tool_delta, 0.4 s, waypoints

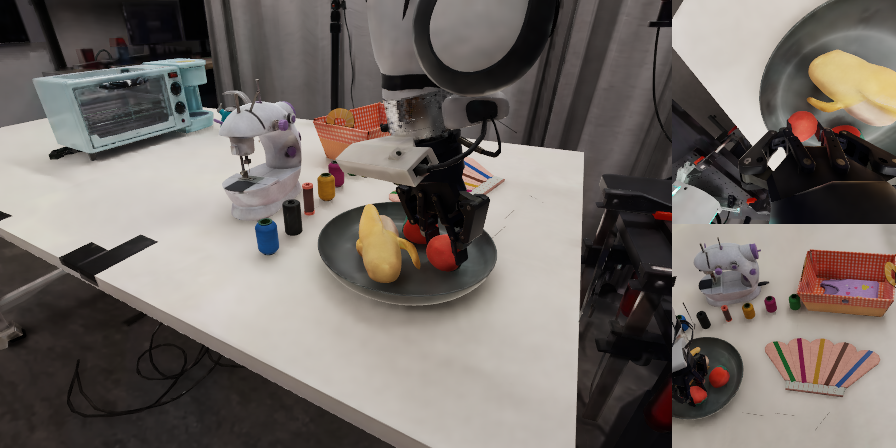R 143 285 428, 23 97 -7, -52 18 83, 42. Camera 320, -1 49 87, 100 3 0

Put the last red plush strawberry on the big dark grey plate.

R501499499500500500460
